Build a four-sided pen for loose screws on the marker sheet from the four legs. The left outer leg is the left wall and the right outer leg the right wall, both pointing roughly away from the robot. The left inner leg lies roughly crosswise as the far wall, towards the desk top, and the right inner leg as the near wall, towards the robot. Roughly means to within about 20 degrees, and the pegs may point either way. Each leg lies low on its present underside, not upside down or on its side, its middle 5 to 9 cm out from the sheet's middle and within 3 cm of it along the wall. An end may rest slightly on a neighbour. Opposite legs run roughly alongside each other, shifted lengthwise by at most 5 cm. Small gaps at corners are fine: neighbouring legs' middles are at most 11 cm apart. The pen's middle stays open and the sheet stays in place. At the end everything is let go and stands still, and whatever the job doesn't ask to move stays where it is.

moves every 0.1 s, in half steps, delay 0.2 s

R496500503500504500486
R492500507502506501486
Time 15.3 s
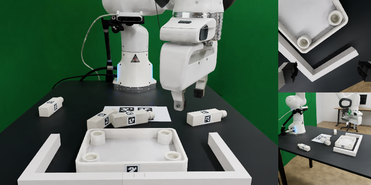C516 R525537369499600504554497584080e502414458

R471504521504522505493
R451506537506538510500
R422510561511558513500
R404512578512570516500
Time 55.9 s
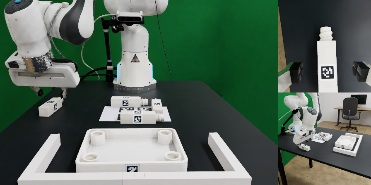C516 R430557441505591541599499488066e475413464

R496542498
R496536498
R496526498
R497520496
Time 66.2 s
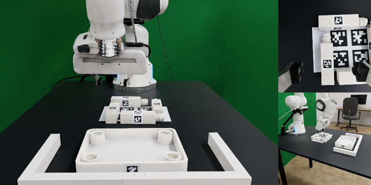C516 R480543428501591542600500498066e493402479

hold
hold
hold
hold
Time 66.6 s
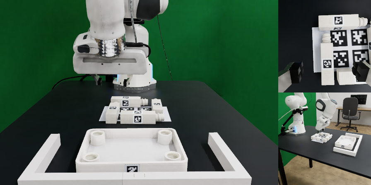C516 R480543428501591542600500498066e493402479

hold
hold
hold
hold
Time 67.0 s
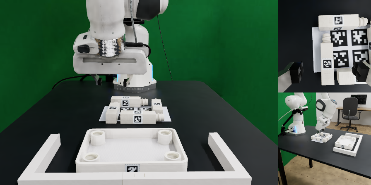C516 R480543428501591542600500498066e493402479

hold
hold
hold
hold
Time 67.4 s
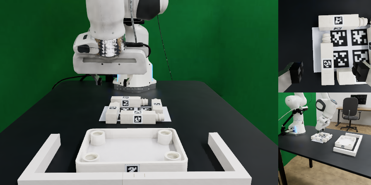C516 R480543428501591542600500498066e493402479

done
